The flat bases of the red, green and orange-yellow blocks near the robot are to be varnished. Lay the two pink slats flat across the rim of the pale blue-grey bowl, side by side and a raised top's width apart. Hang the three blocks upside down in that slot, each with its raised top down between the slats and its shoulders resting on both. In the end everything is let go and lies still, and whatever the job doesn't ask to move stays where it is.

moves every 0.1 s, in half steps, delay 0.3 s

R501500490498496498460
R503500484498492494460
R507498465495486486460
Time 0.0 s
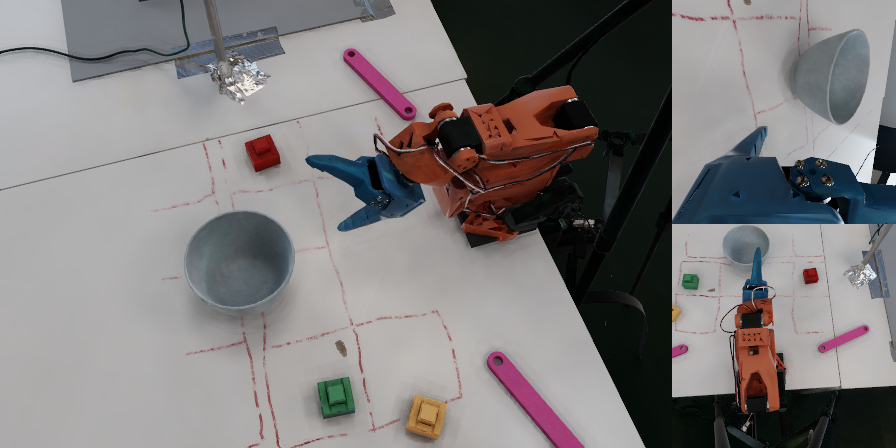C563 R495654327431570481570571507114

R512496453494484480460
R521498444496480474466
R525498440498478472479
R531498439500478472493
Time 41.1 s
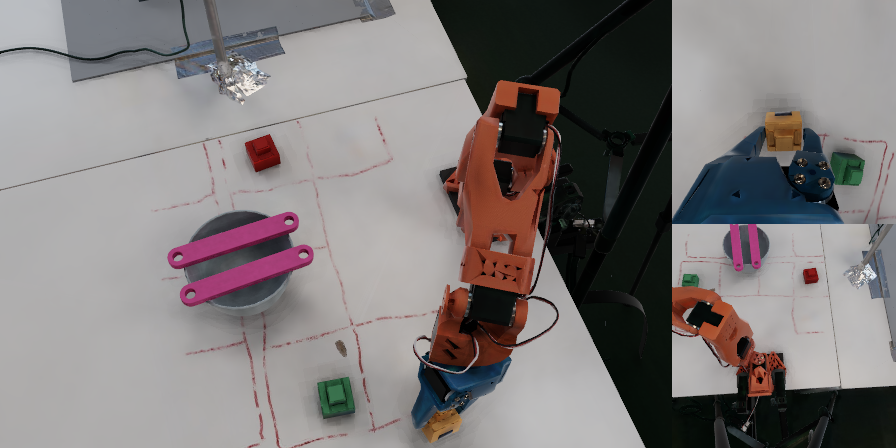C563 R521660278490592462592524532030

R490494505469524495490
R490494505467524495490
R488494505465524493490
R489494507467524493490
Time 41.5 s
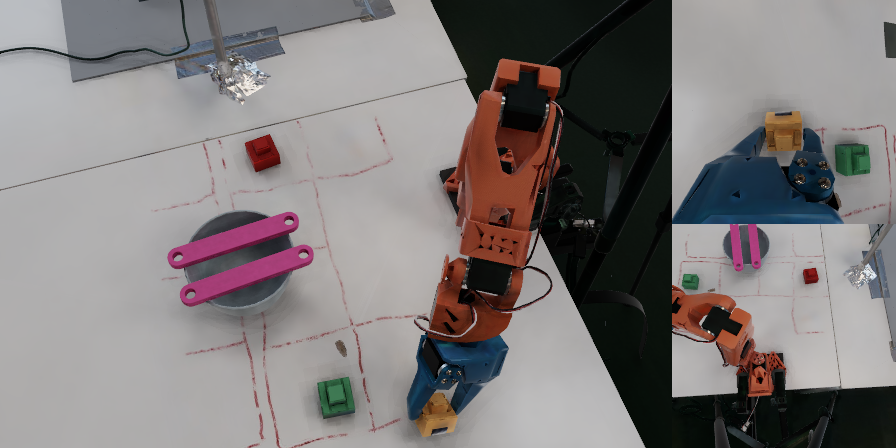C563 R520659279485582444596525511030

R489494507467522491490
R489494507467522491490
R489494509467520491490
R487494509467520491490
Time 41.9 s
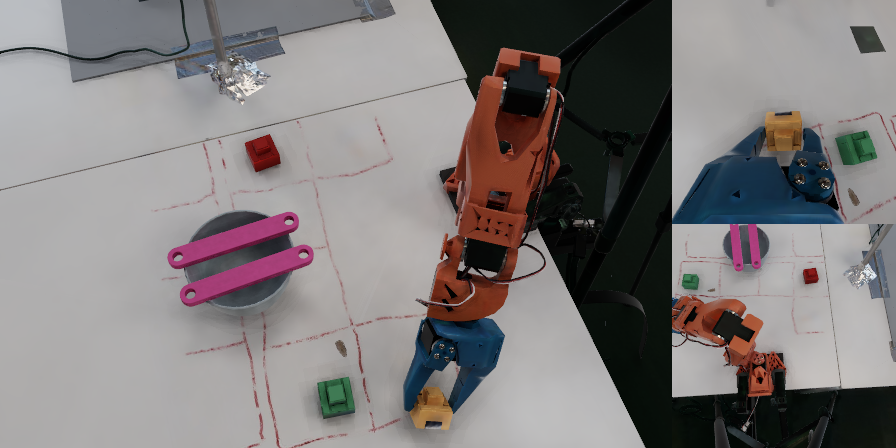C563 R519658280480567429598520491030

R487496511467520489490
R485506517469518491490
R486510519473516494490
R489510513486512495490
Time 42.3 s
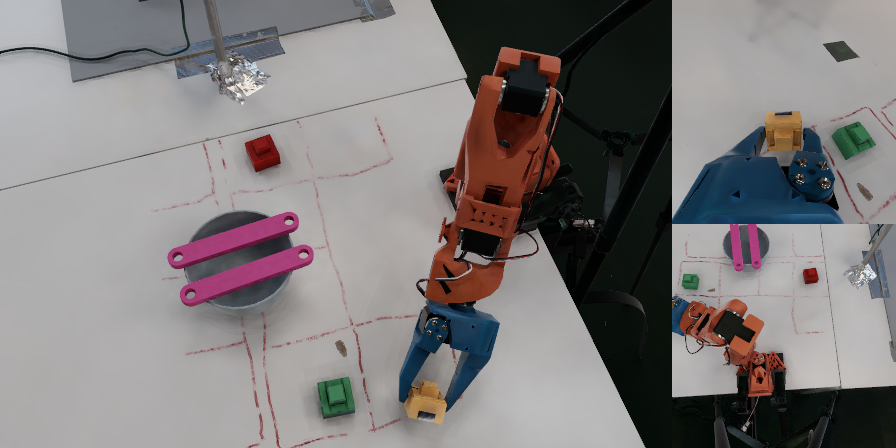C563 R518656281474548416597509476030

R493512507492506497490
R492512505488506499490
R492514503488504499490
R492510499490504501490
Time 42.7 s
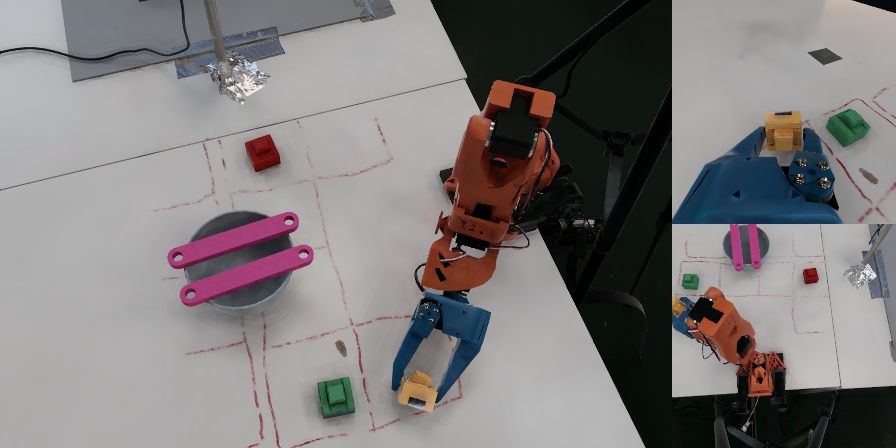C563 R516659283470537412595503469030

R494506499492504501490
R494504499490504501490
R494504500494504499490
R494504500
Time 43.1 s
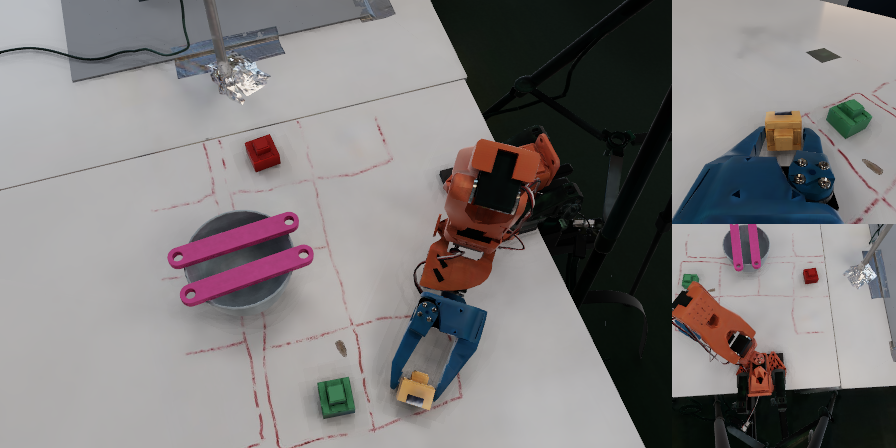C563 R516661284469531410595502469030

R494502500
R494500500
R494500500
R494500500
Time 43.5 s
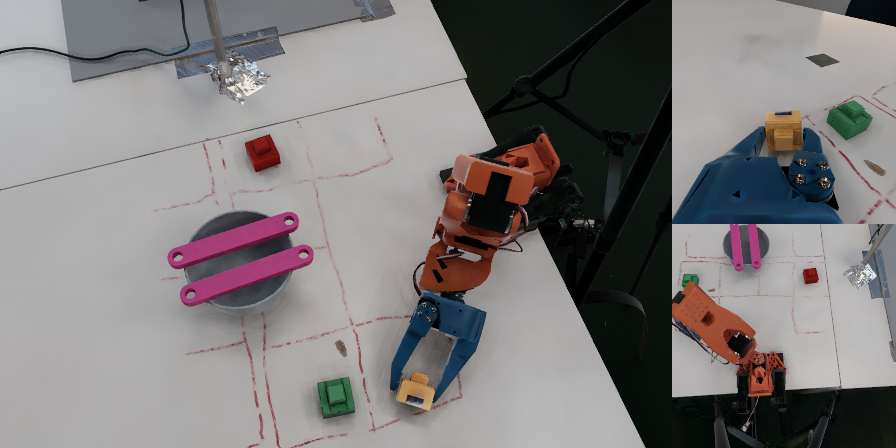C563 R516661284469528409595502469030

R494500499
R496500498
hold
hold
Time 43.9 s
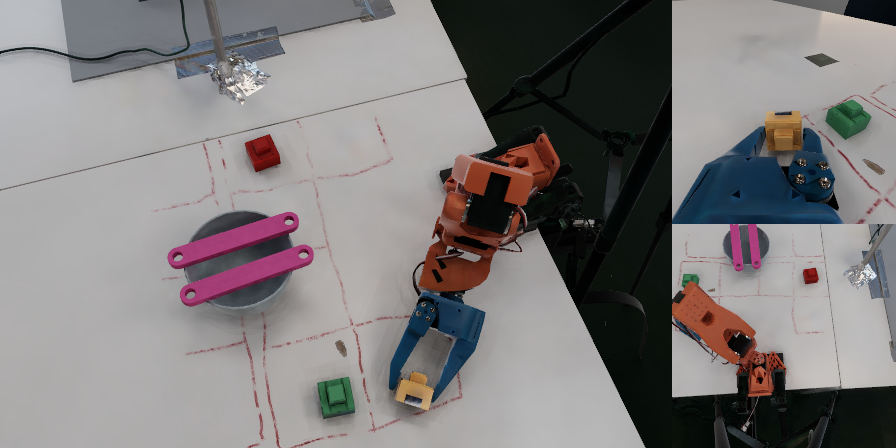C563 R516661284468528409595501467030

hold
R500500500500500500517
R500500500500500500517
R500500500500500500514
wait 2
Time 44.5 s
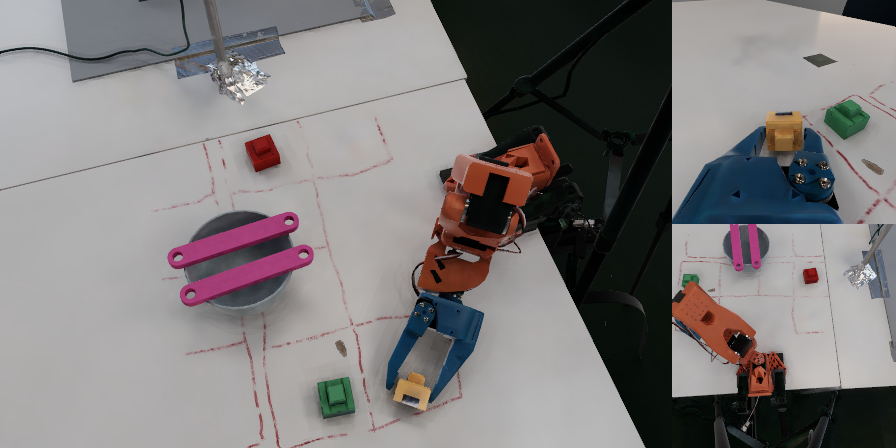C563 R516661284468528409594501467042

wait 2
R500500500504500500500
R500500498510500497500
R504496496520498494500
R508498495527496492500
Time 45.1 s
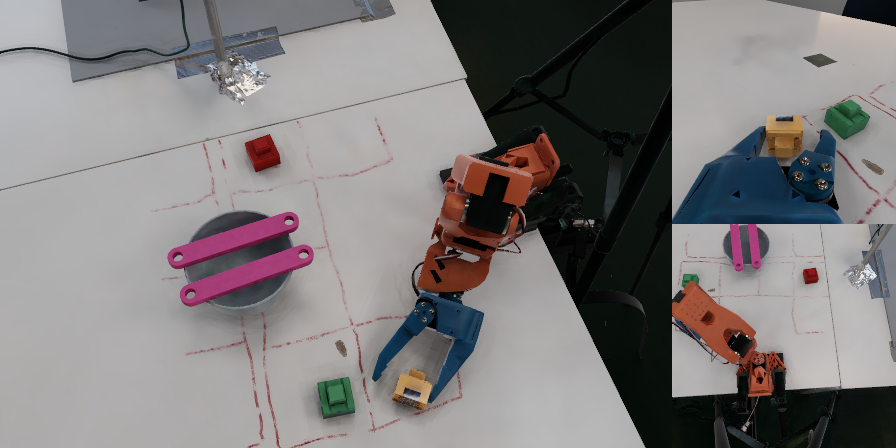C563 R516662284468530410594501467045

R508496495529496490500
R506496498533498489500
R504494496531498489500
R503492492531498489500
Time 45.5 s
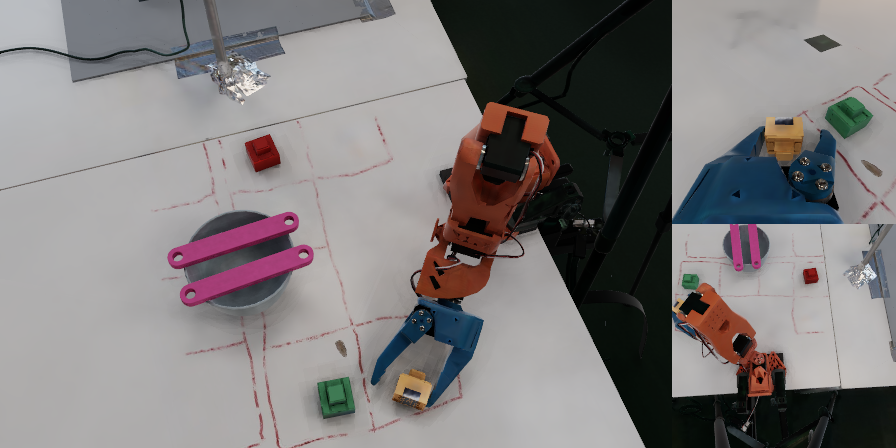C563 R515663283471550418594501467045

R503494494531498489500
R504494496531498489500
R504496498533498489500
R506496496533498489500
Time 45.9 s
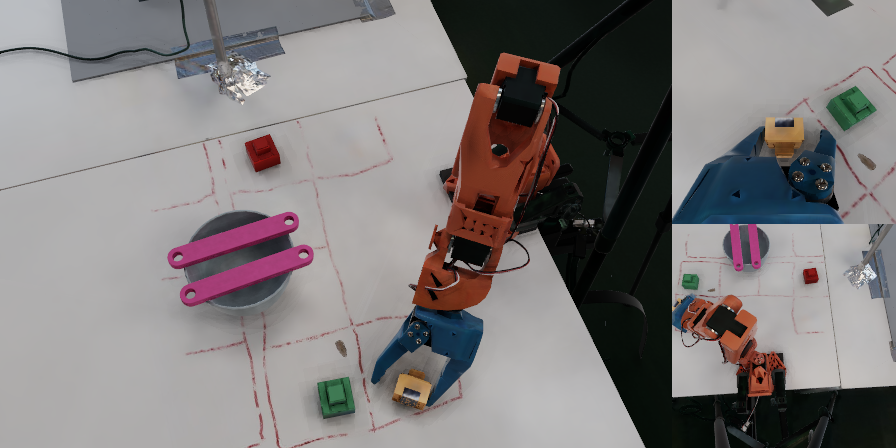C563 R515663283476572435594501467045

R506500498535498489500
R506500500535496489500
R506500500535496489500
R506500500535498489500
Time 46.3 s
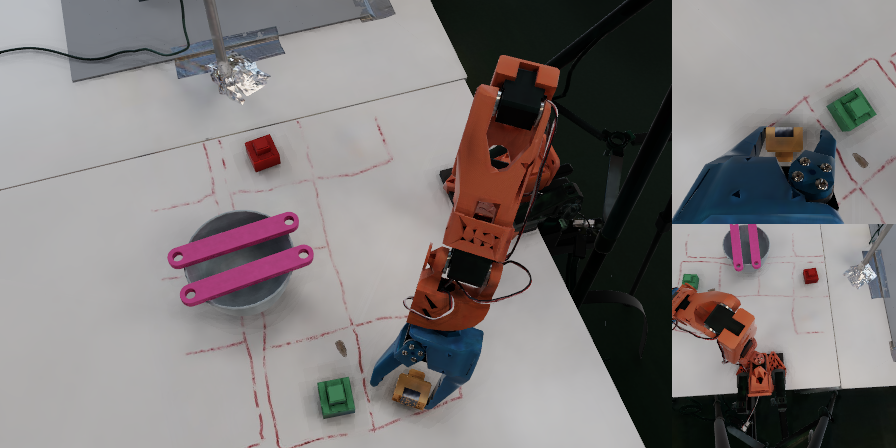C563 R515662283482587455594502467045

R506500501535498489500
R506500500535498489500
R506500500535498489500
R506500501535498489500
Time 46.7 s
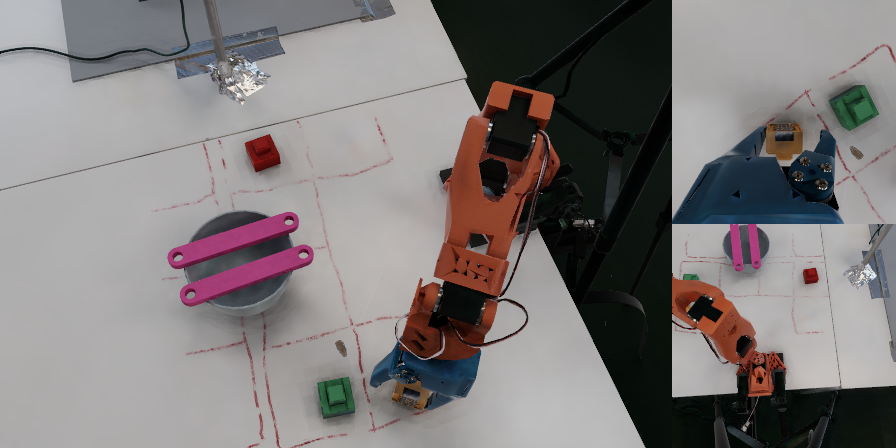C563 R515662283490597480594502467045

R506500501531498489500
R506498500525498492500
R506498500522498494500
R506500500518498495500
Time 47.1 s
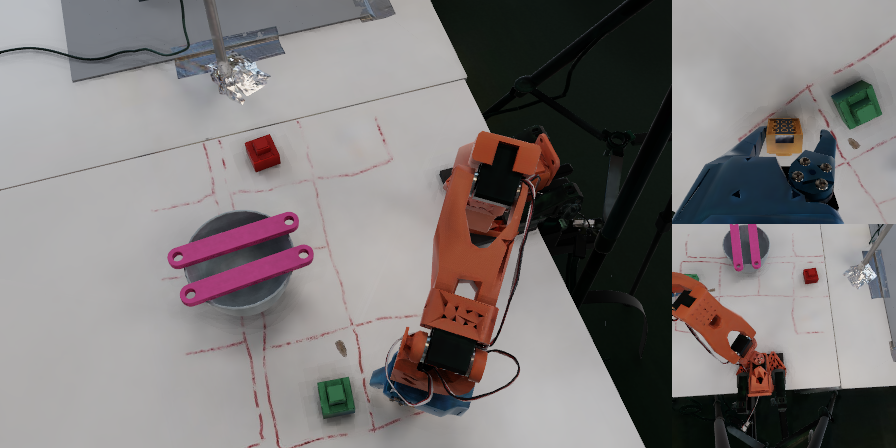C563 R515662284499600505594503467045

R506500500510496497500
R506500500
R506498501
R506498501
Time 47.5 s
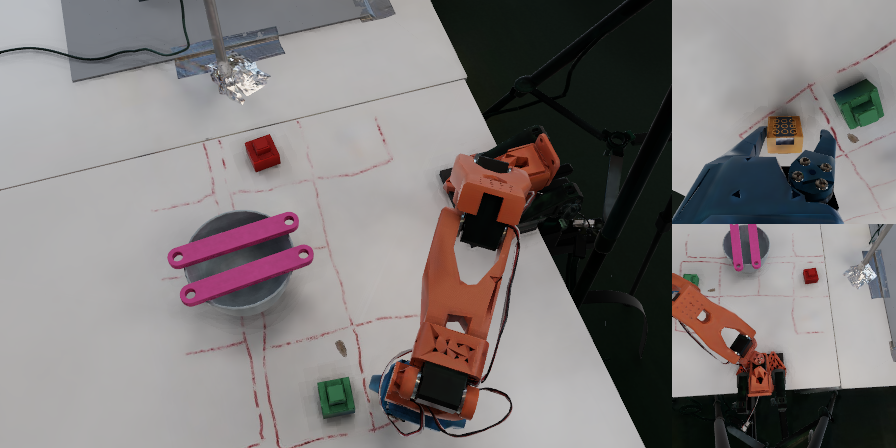C563 R515662283502599516594503467045

R506500501
R506500501
R504498500
hold
hold
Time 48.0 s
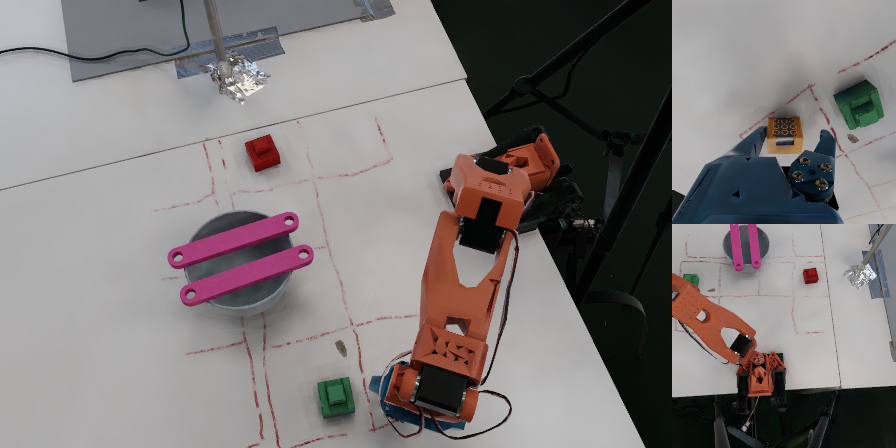C563 R516662283502599516595503468045

hold
R502500500500500500460
R502500500500500500460
R500500500500500500468
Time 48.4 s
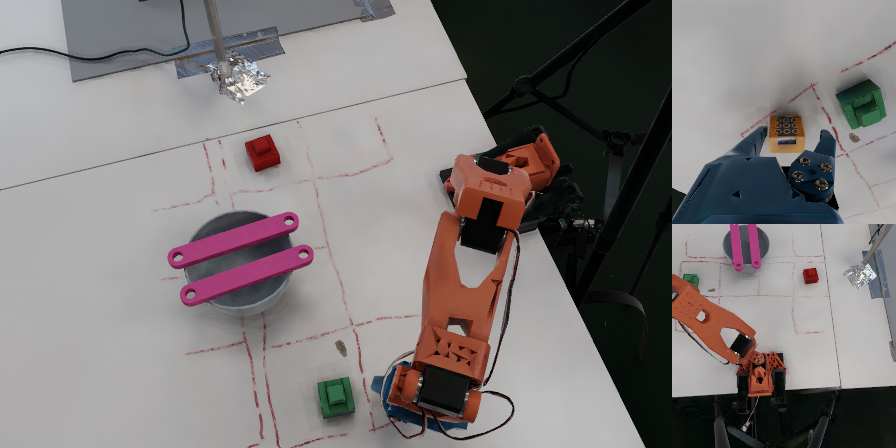C563 R516662284502598517595503468045

R500500500500500500471
R500500500500500500471
R500500500500500500471
hold
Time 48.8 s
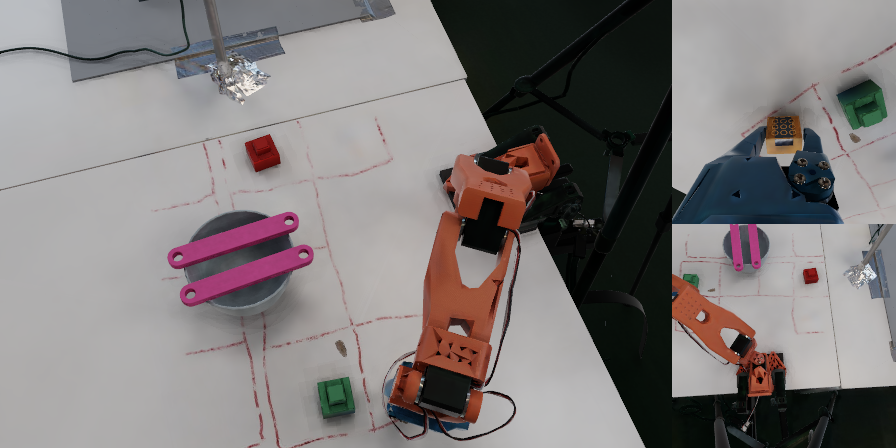C563 R516662283502598517595503468030

hold
R496494500496502502490
R490488503490504503490
R484478505482508505490
R478468506473512510490
R471464510469516513490
R463466517469518513490
R461468519469520513490
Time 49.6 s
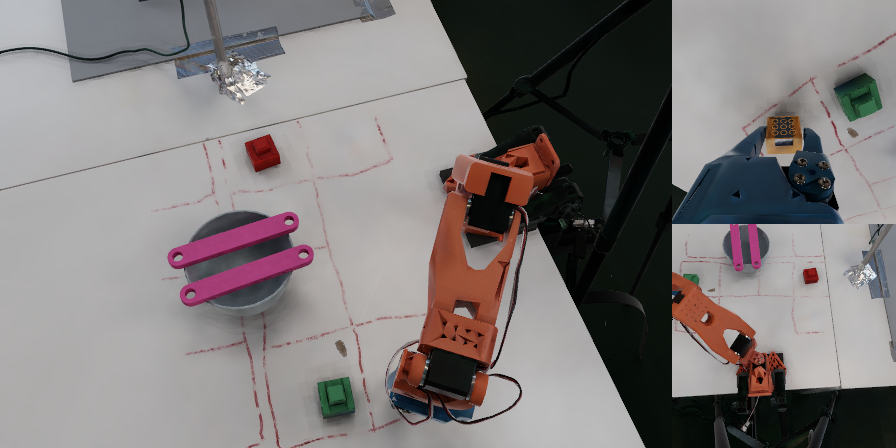C563 R515658284499600507594503466030

R461468519471522514490
R462470521471520514490
R462470523471520516490
R464472525471522518490
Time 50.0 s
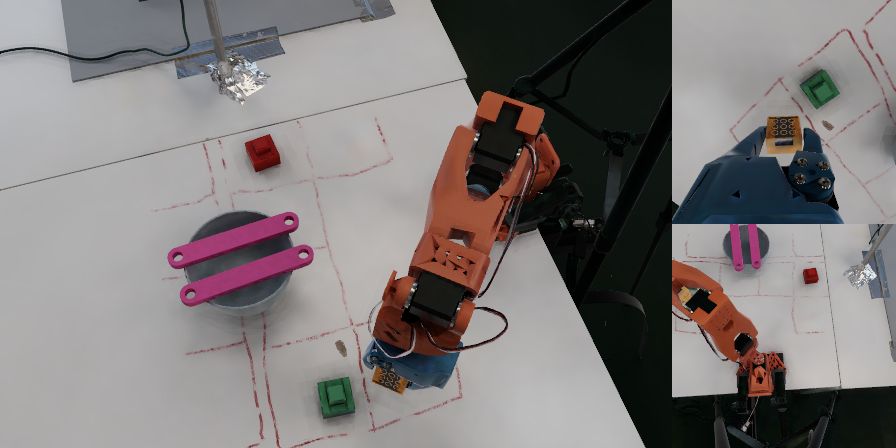C563 R508651287490598485589502454030

R464474525471522518490
R464476527474520520490
R464478529474520520490
R466478531474522522490
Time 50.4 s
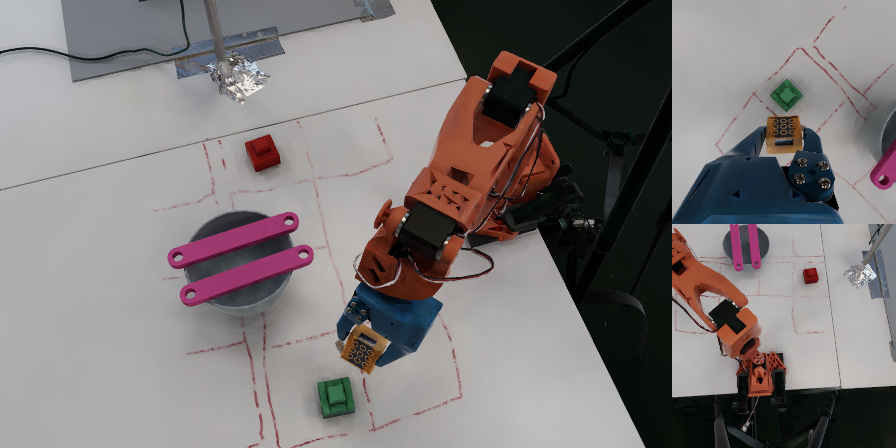C563 R501645291475591467581502442030

R468480531474522522490
R471482533476520522490
R471484535478520524490
R471486535478520526490
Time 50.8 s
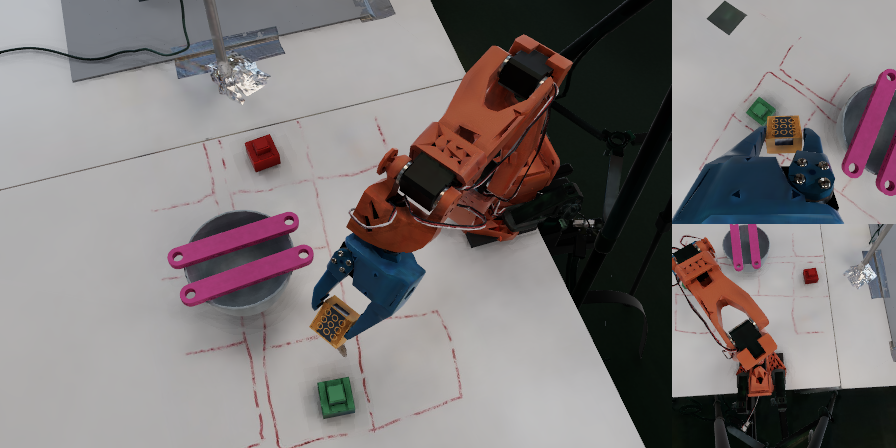C563 R495641297456578455572501431030

R473488534478522526490
R475490536480522526490
R477492538482522526490
R477494538482522526490
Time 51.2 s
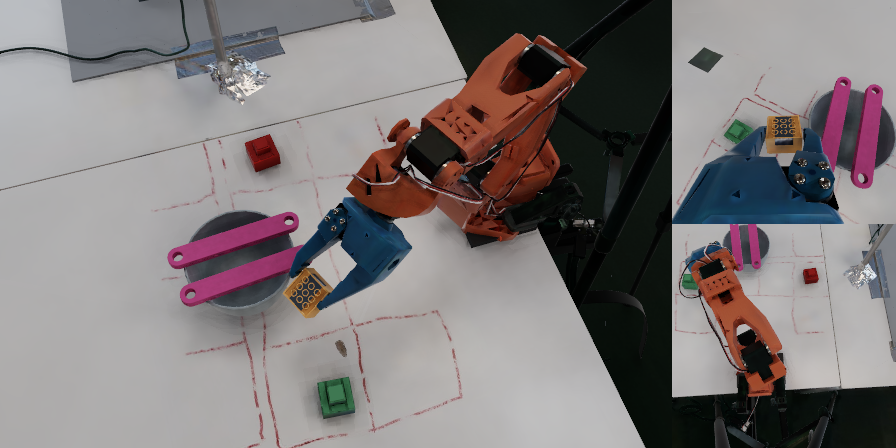C563 R489637303437560451562501421030

R479496536486520525490
R486498527491514517490
R488500523493512513490
R486498521495512512490
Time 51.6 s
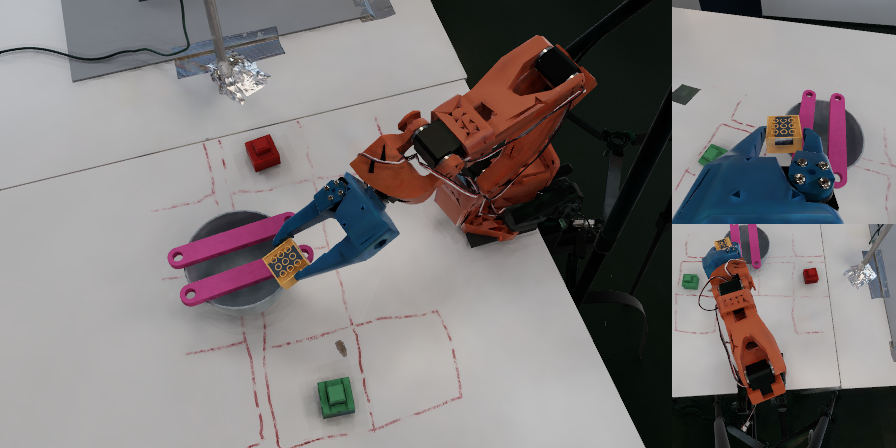C563 R485636310421541454551500414030

R488500519497510508490
R490502519495510508490
R491502517497508506490
R491504515498508504490
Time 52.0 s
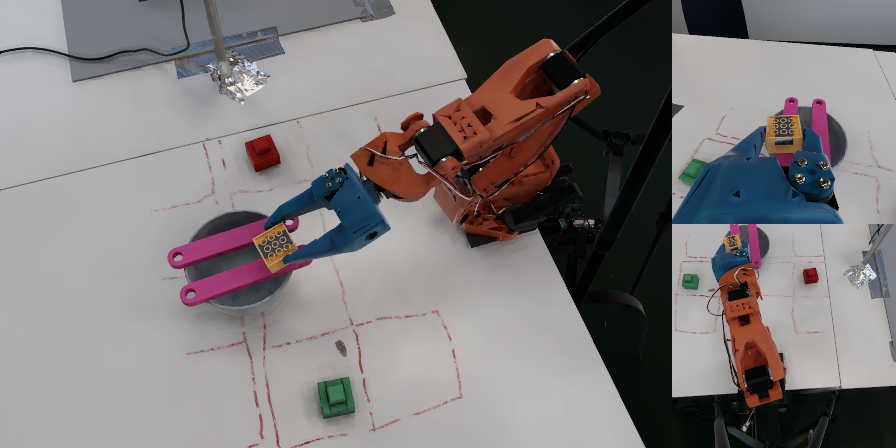C563 R483636313416532457545500411030

R489504515498508504490
R491508513500508502490
R493504509
R497502508
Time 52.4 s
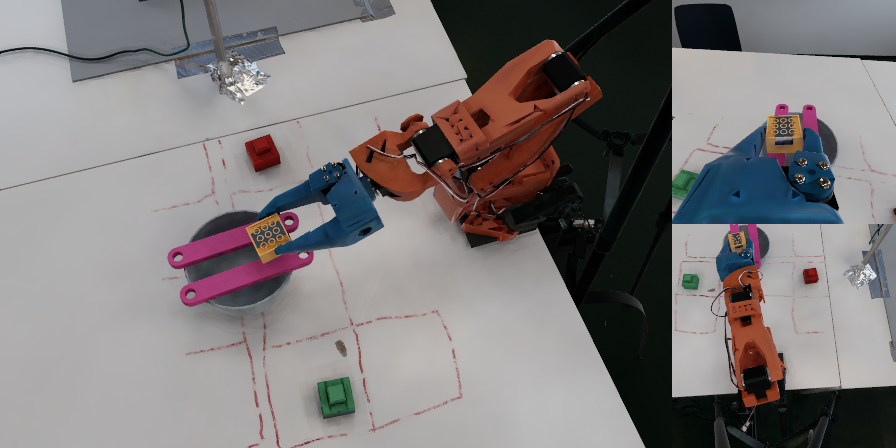C563 R481636315413528460542500409030

R497500506
R497500506
R499500506
R499498506
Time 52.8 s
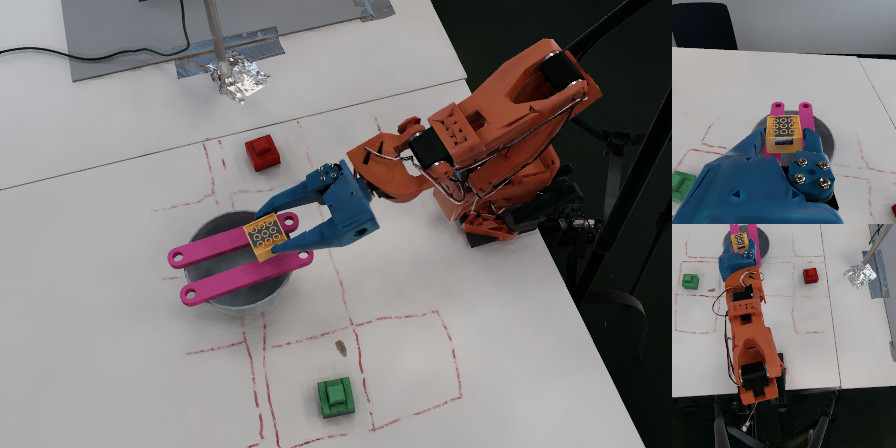C563 R481637315412528461541500409030

R498500504
hold
hold
hold
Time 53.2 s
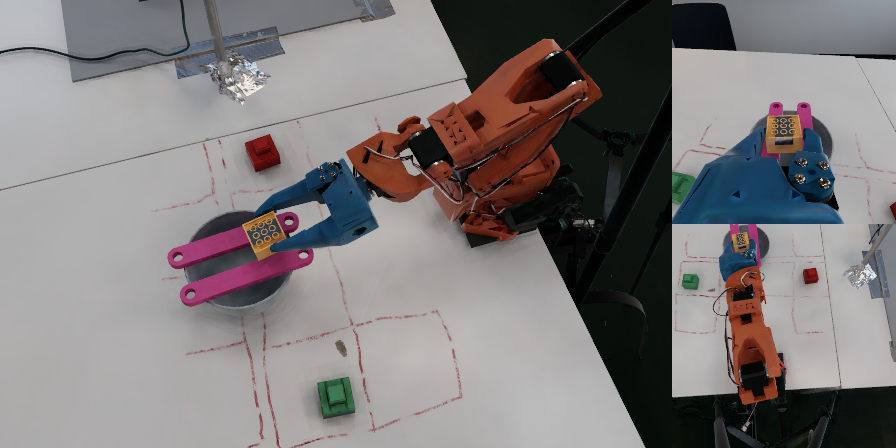C563 R481637316412528462540500408030

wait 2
R492498499500500500507
R486500497
R469498491500502500500
R453494488
R449496484500502500500
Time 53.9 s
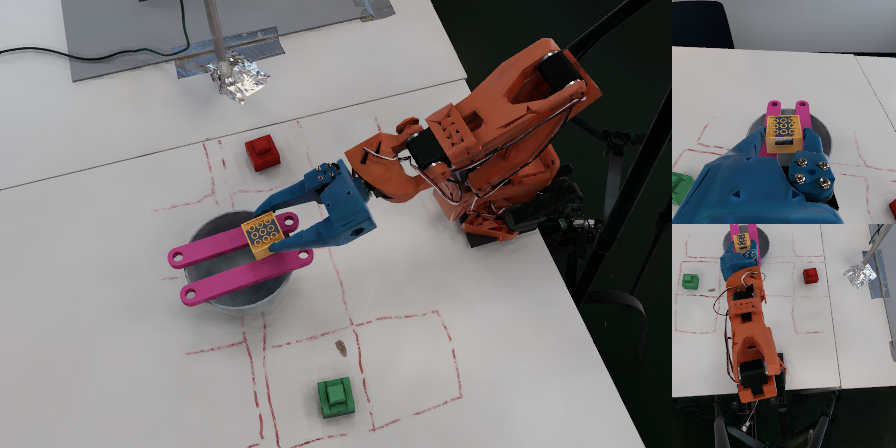C563 R479638316412529463539500408031

R452498484
R461500489
R469502491498502500500
R475504490
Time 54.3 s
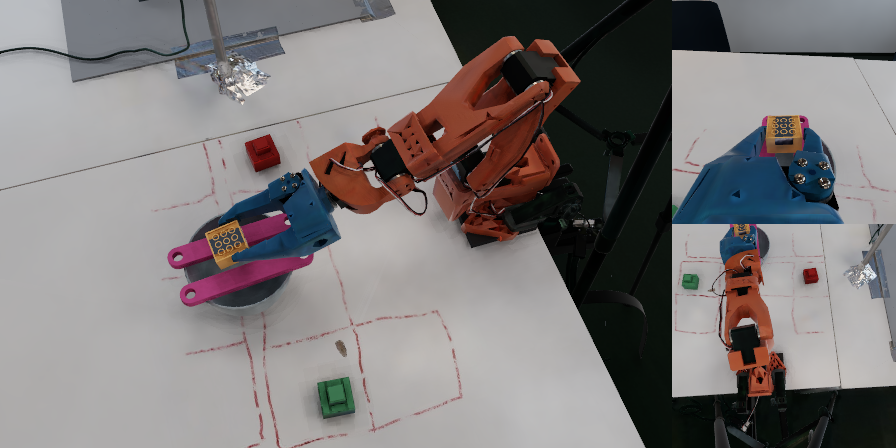C563 R470637313411529464538500407031

R483502493
R494506497
R498510498
R500512500
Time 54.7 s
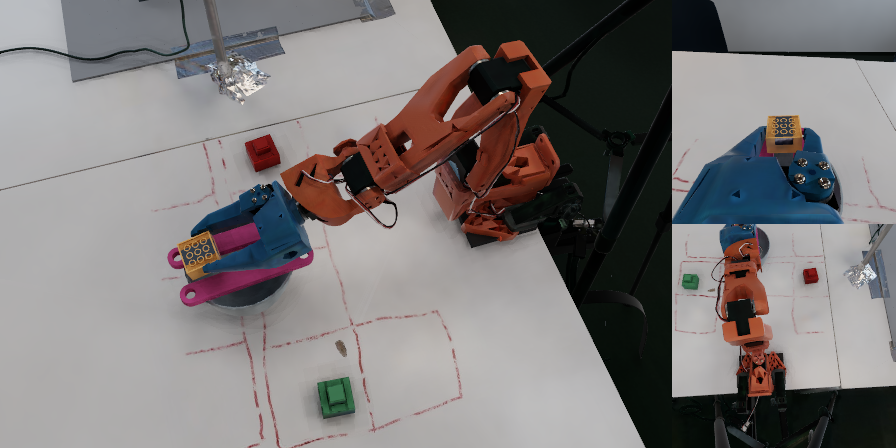C563 R465639311411530465537501407031

R500512500
R500514500
R500514500
R500514500
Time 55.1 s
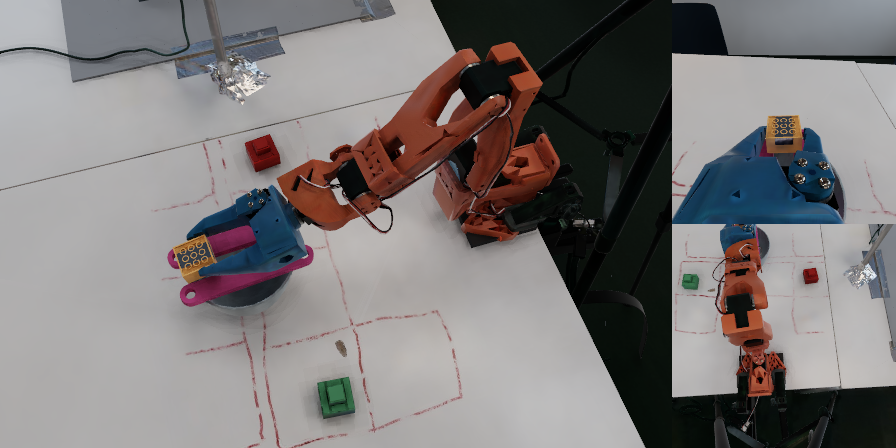C563 R464640311411527464537501407031

R500508500
R502506500
R502506500
R502504500
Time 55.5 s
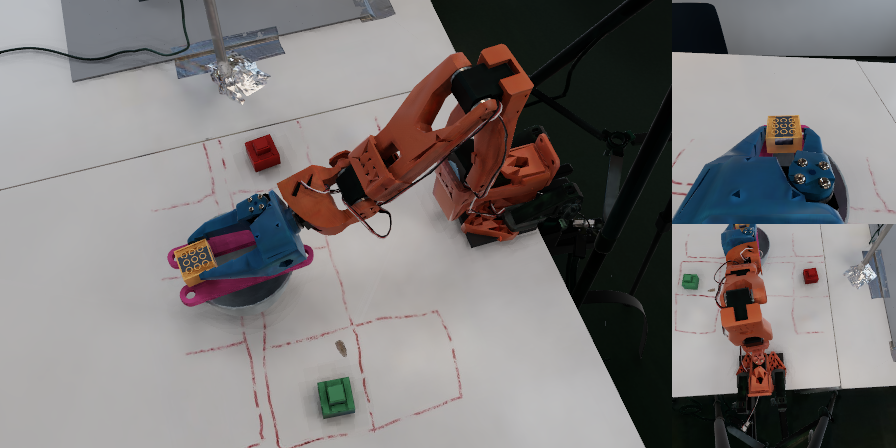C563 R464641311410527464537501407031

R502506500
R502506500
R500504500
hold
R500502500502500500520
R500502500502500500520
R500500500500500500514
R500496498
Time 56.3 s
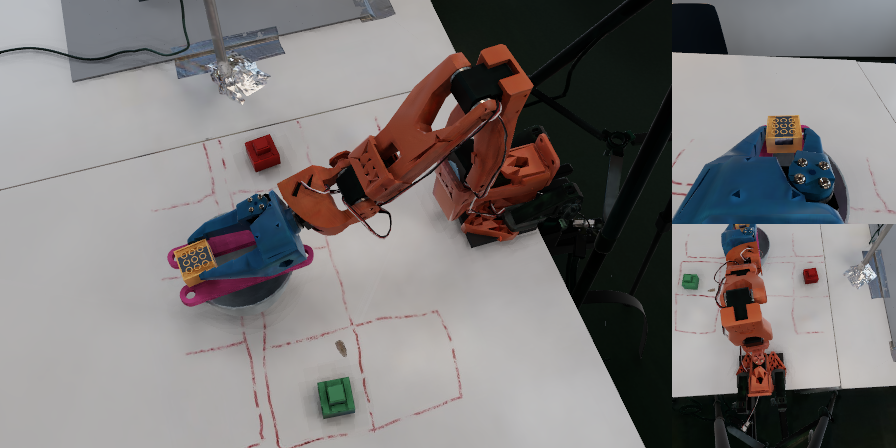C563 R464642311411528464537501407036

hold
hold
hold
R505492494502498500500
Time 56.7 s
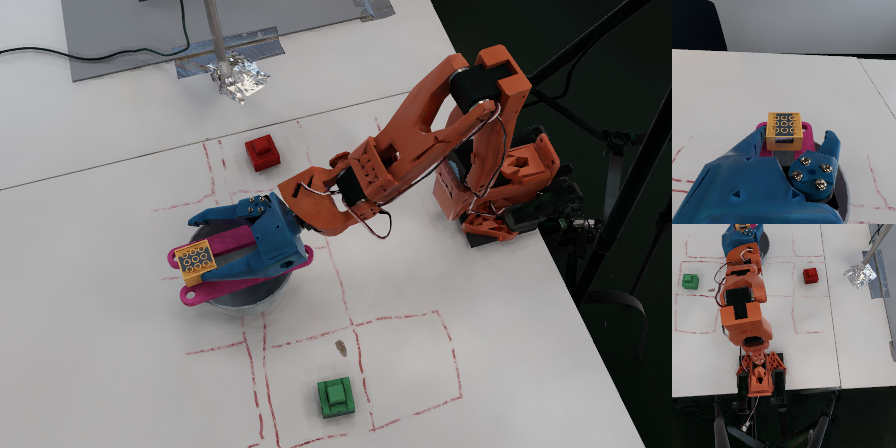C563 R464642311411528464537501407050

R511484489502494496500
R522478496505496488500
R531474507506498481500
R533472513510500477500
R532476519514502471500
R516480527516504475500
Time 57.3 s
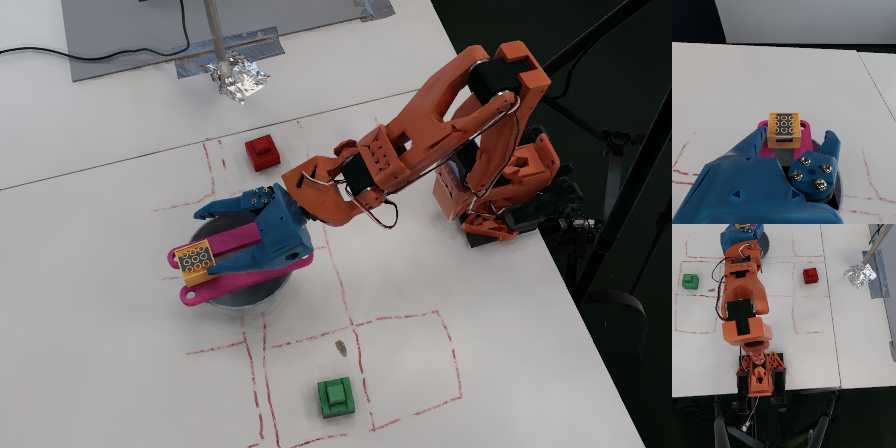C563 R468639312414537466537501407050

R507490532520504476500
R497504540524506476500
R492510545524506476500
R494518549524506472500
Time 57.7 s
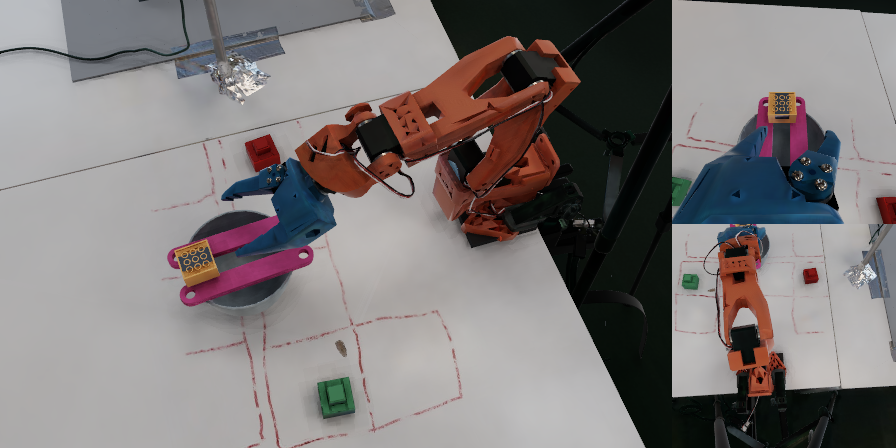C563 R473637317425561474535503407050

R494516549522504472500
R494518551522504470500
R496518552517504468500
R500518552515504467500
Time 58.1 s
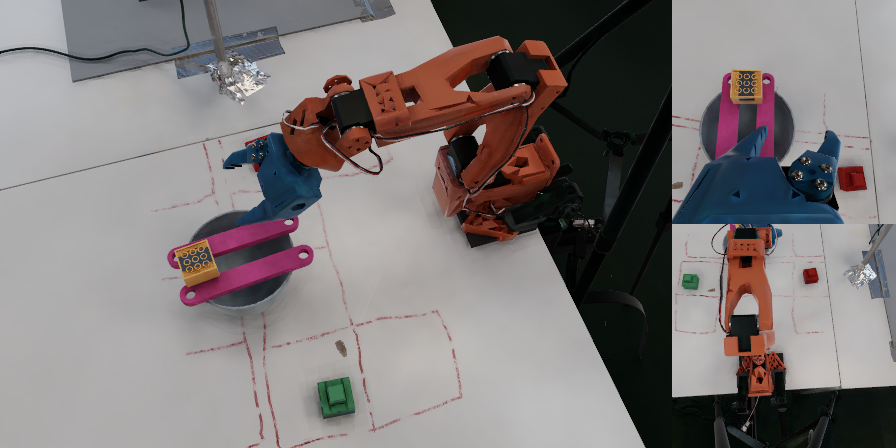C563 R472641327438578489533513407050

R502520552513502465500
R504520552511502465500
R506518552507500465500
R508518548505500467500
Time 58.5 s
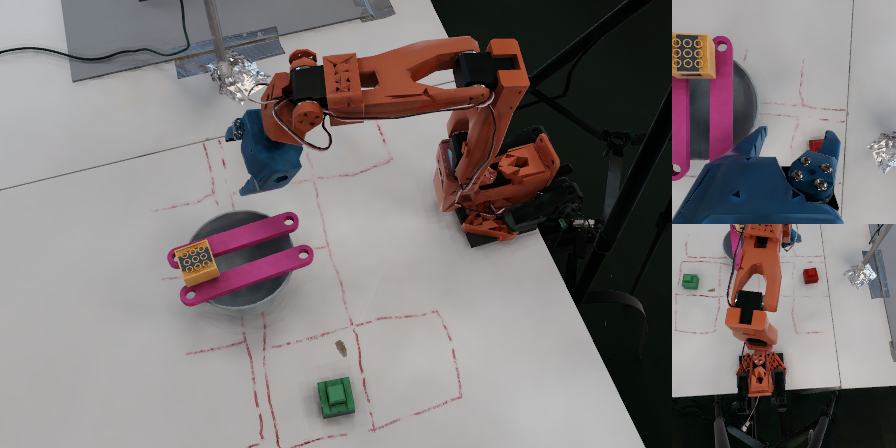C563 R472646338460592501535516408050

R507516540502500472500
R507512532500500478500
R506512524499500484500
R504514520499500488500
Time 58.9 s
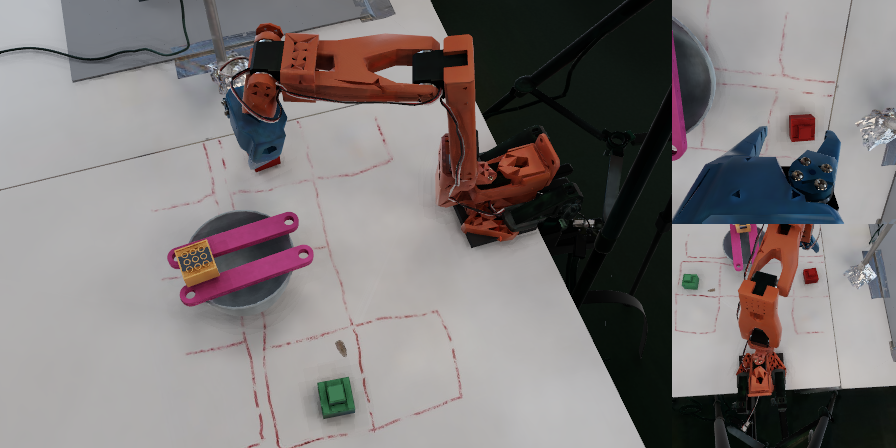C563 R474650348485599505538511408050

R503512516499500490500
R503510512499500492500
R503508510499498492500
R503508508
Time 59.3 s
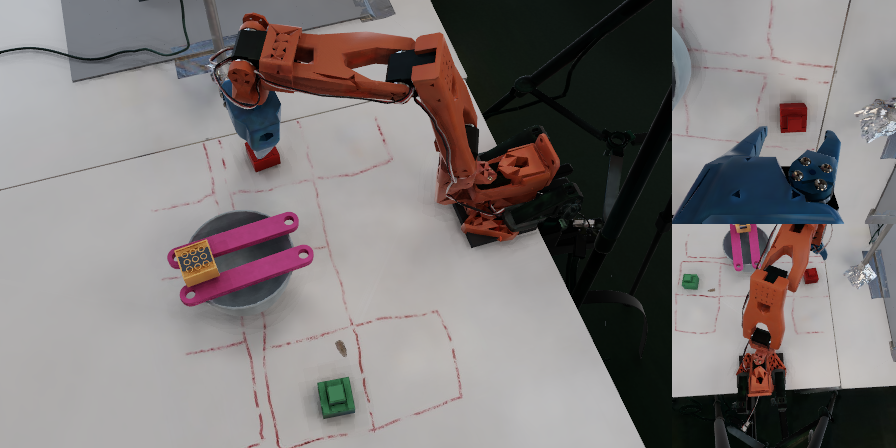C563 R475653352495600505538506408050

R500512506
R500514506500500498500
R500508504
hold
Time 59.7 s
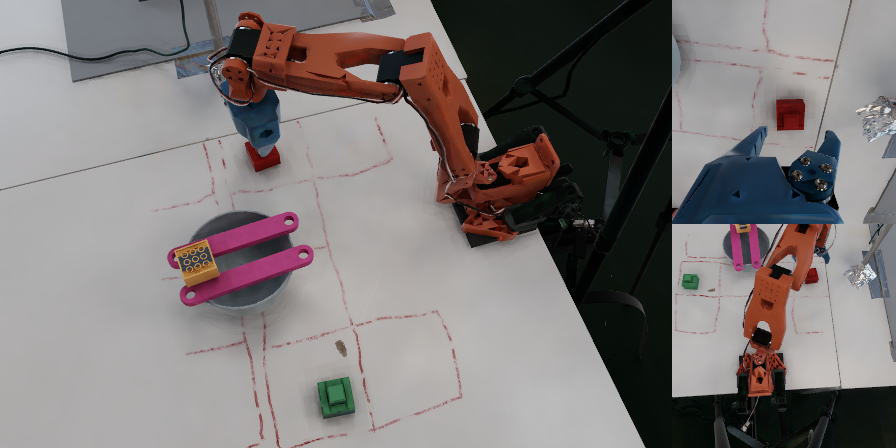C563 R476655353499600504539504408050

hold
hold
R498508502
R500514502
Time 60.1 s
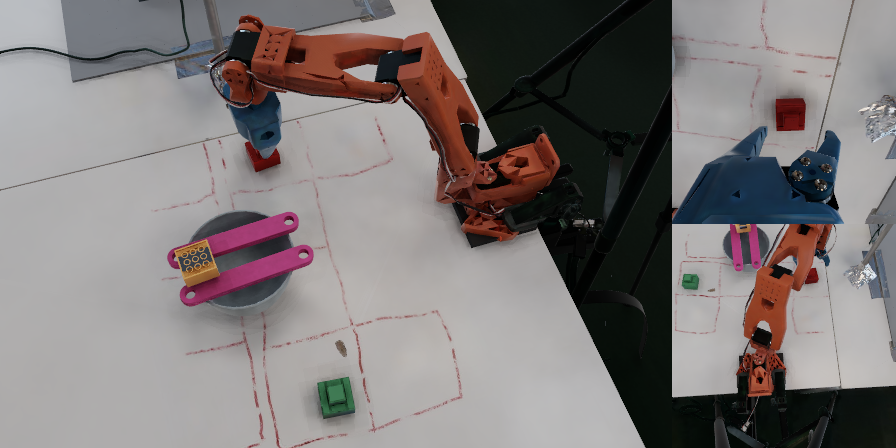C563 R476656353500600504539503408050

R502522502
R502524502
R502520502
R500516500
R502516500
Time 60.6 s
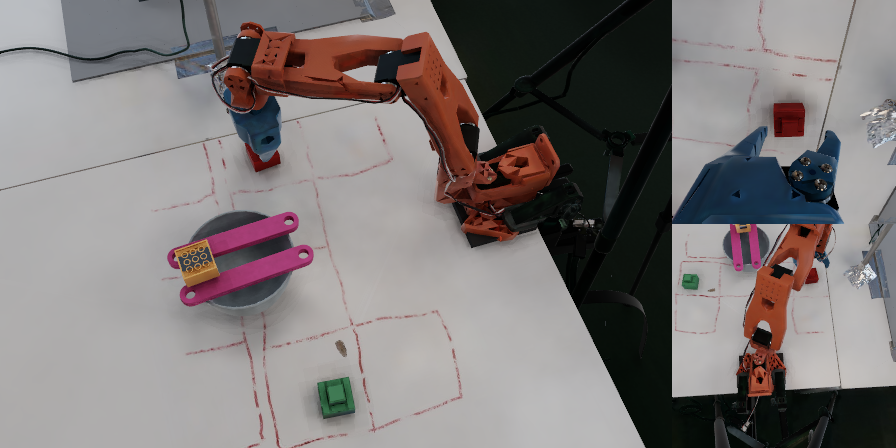C563 R476659354499600504539504408050

R502516500
R502516500
R500512500
R500506500
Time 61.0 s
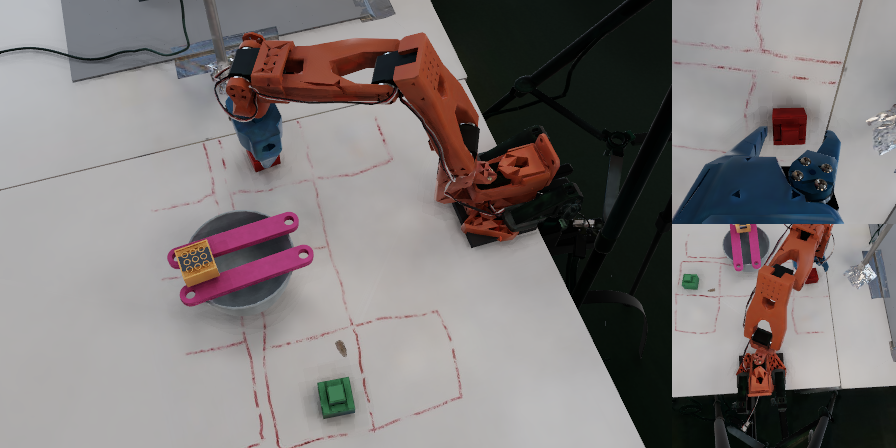C563 R476663354500600504539504408050

hold
hold
hold
R502502500500498498460
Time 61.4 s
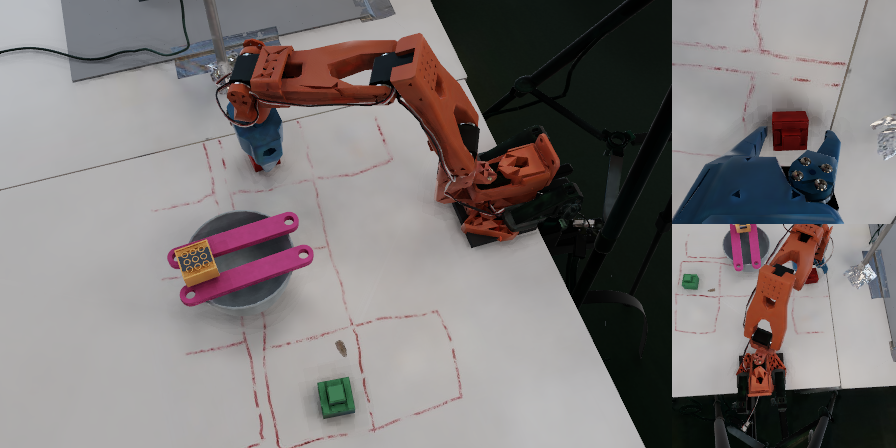C563 R476664354500600504539504408050

R502500500500498498460
R500500500500500500463
R500500500500500500471
R500500500500500500471
R500500500500500500471
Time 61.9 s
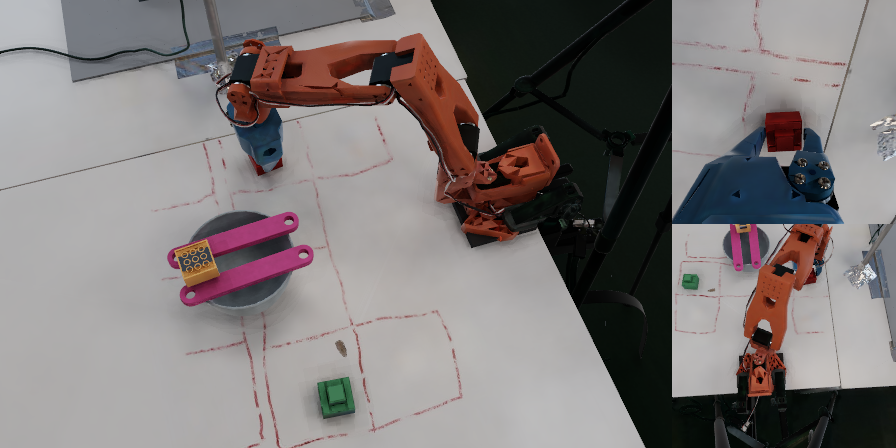C563 R476664354500600504539504408031

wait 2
R500492500500500504490
R500486500500502506490
R502482502503508516490
R498476504504512528490
R500480506505516532490
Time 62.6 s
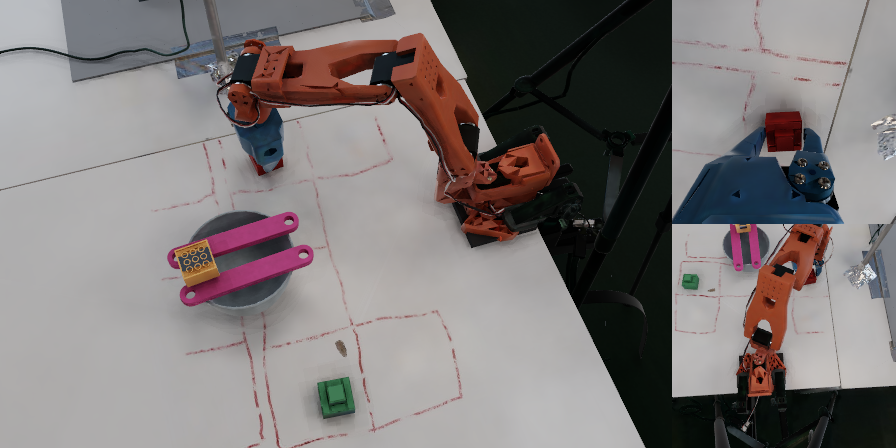C563 R477664354500600504539504408031

R502486506505520534490
R502490506503522534490
R502492506501522534490
R502492506501520534490
